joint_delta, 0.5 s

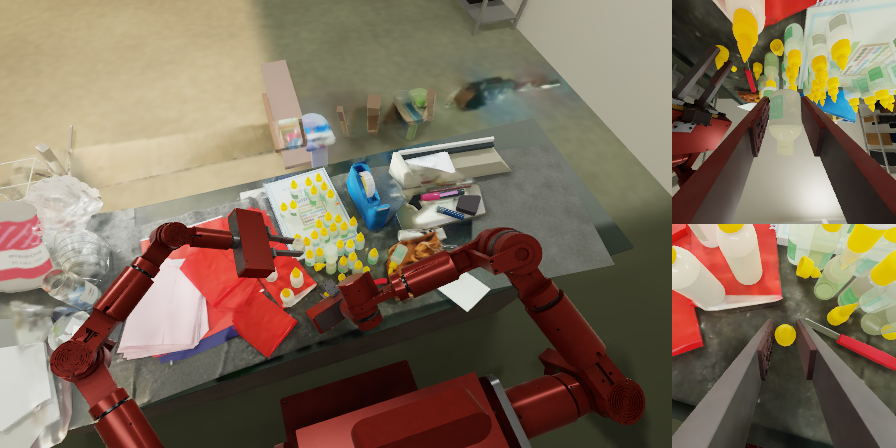R joints 25 113 -15 -77 85 68 87, 375 26 41, 51 15 -84, 30 -95 1, 20. L joints -17 67 16 -64 28 -59 63, 486 78 145, 1 -77 -64, 100 2 -1, 30. Camera 70 92 952, 49 -14 -86, -28 -96 0

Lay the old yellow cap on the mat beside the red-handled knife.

R491508497474473497550480 L501498501499501499500470
